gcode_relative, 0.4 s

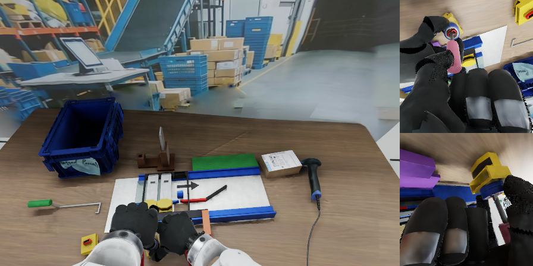R 290 117 47, -20 79 -58, -97 -26 -2, 30, tips -16 -120 191, -13 -168 192, -19 -128 102, 4 -122 105, 16 -120 95. L 289 112 140, 10 -20 -97, 94 34 2, 16, tips -11 119 192, -17 152 194, -21 118 118, -1 113 120, 10 115 110. Camera 85 -14 684, 70 -1 -71, -2 -100 -1

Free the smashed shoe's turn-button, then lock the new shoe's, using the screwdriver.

T1 G91 G1 X0.0 Y0.0 Z0.0 A0.0 B0.0 C0.0 S17.0
T2 G91 G1 X0.4 Y-1.3 Z0.3 A0.0 B0.2 C-10.7 S0.0
